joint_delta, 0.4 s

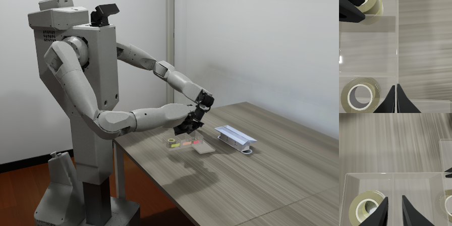R joints -48 -23 69 82 -3 -5 81, 480 101 133, -44 46 -77, 72 69 0, 17. L joints 47 47 -65 -84 2 -17 87, 514 194 106, -39 -36 -85, -69 72 1, 2. Camera 1060 -1587 901, -33 88 -34, 94 35 0

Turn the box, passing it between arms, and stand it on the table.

R496503528498490499476495 L500500500500500500500498
